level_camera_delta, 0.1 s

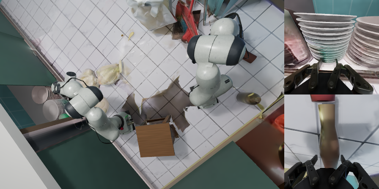R 396 1257 292, 39 85 -35, 58 7 81, 88. L -1038 1106 -112, -58 50 -65, -75 0 66, 53. Camera 1289, -27 96 -4, 96 27 0

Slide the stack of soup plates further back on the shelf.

R503509501499500502500 L481496477496502502501
